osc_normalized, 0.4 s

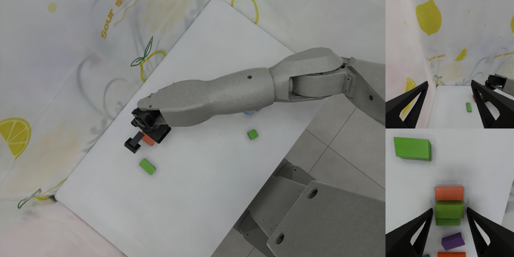R 549 64 34, 0 21 -98, 100 1 0, 70. L 353 332 433, 99 0 -11, 0 -100 0, 89. Camera 406 17 839, 4 -6 -100, -79 -61 0

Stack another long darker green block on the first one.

[-0.052, 0.094, 0.209, 0.073, 0.001, -0.014, -0.85, 0.000, 0.000, 0.000, 0.000, 0.000, 0.000, -0.98]
